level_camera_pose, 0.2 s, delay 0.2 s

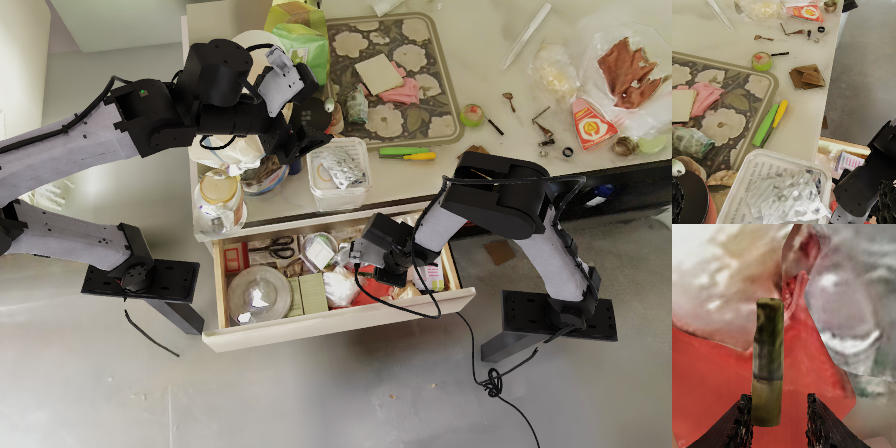R 122 1063 360, -26 97 4, 17 1 98, 27. L -23 617 462, 80 49 35, 40 1 -92, 89. Camera 1340, 2 91 41, 100 -2 0
R531766340474597504517501598027 L494654366580549535540501408089

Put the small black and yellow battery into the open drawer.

R531754340474597504518500598027 L494654366580549535540501408090
